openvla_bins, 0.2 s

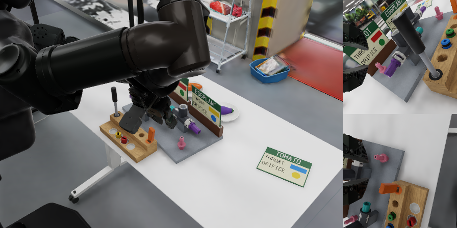R -18 33 1135, 21 47 85, -82 -39 42, 33. L -155 -131 1330, 81 37 46, -54 15 83, 32. Camera 890, 1 -77 -64

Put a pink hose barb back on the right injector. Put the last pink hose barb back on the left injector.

142 143 138 146 125 107 84 137 130 135 150 129 149 85
